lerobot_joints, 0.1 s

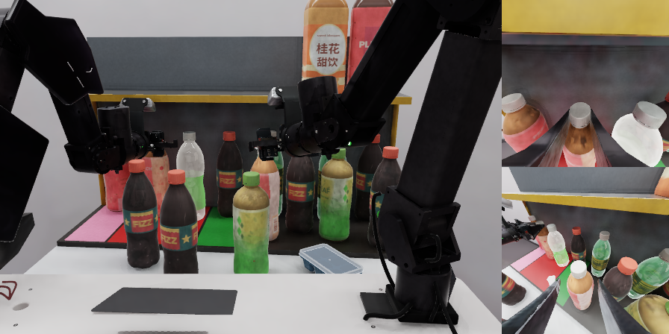R joints 30 76 24 37 3 0, 341 -123 224, 85 44 -30, 45 -89 -1, 54. L joints -19 117 44 72 -13 1, 490 164 206, 99 -13 -4, -13 -99 0, 28. Camera -465 -119 404, 96 5 -27, 5 -100 0
{"right_j1.pos": 30.4, "right_j2.pos": 76.1, "right_j3.pos": 23.7, "right_j4.pos": 36.7, "right_j5.pos": 2.5, "right_j6.pos": -0.2, "right_grip.pos": 62, "left_j1.pos": -19.1, "left_j2.pos": 116.5, "left_j3.pos": 44.4, "left_j4.pos": 72.3, "left_j5.pos": -12.8, "left_j6.pos": 0.9, "left_grip.pos": 32}

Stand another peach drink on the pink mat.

{"right_j1.pos": 30.4, "right_j2.pos": 76.1, "right_j3.pos": 24.0, "right_j4.pos": 37.8, "right_j5.pos": 1.5, "right_j6.pos": -0.7, "right_grip.pos": 62, "left_j1.pos": -17.8, "left_j2.pos": 110.5, "left_j3.pos": 43.4, "left_j4.pos": 73.6, "left_j5.pos": -11.5, "left_j6.pos": 1.2, "left_grip.pos": 14}
